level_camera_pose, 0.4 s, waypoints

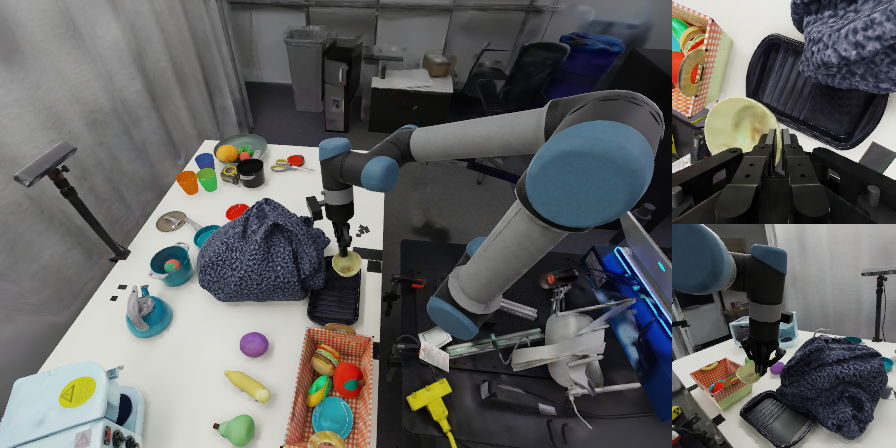R 19 702 563, 8 95 -29, -25 30 92, 5. Camera 910, 0 73 69, 100 0 0
R505675391508595471475530592005

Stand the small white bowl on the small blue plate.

R498678338506596471480530593000
